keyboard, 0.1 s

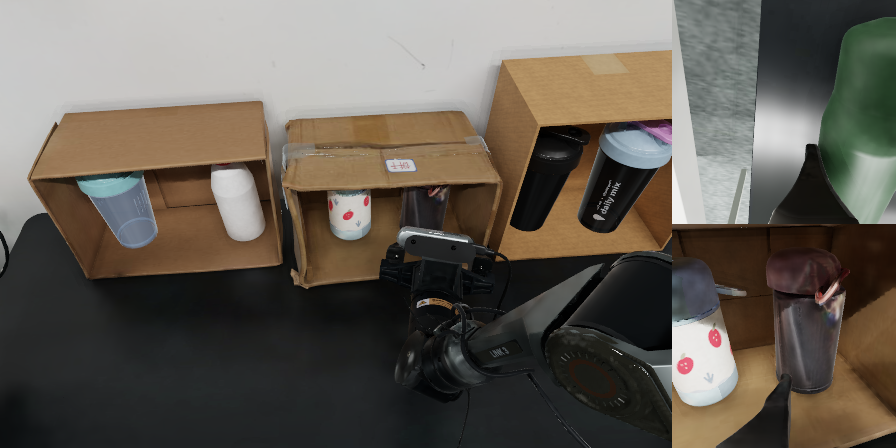R 128 547 470, 18 21 96, 98 2 -19, 83. L -468 571 258, 4 99 -16, 98 -1 19, 47. Camera 635, -2 73 68, 100 3 0

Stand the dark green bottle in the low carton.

R> d9 r1 s7 k2 j2 x1 L> d10 r3 w8 i1 x17
